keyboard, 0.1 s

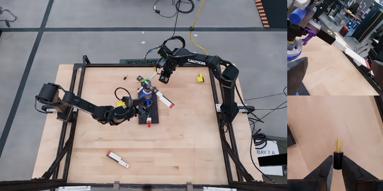R 109 961 565, -27 96 8, 38 3 92, 11. L 0 841 332, 81 18 56, 55 -54 -63, 79. Camera 1023, -2 92 40, 100 2 0

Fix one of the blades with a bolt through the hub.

R> d6 r10 s12 k2 e5 j3 x11 L> d4 j4
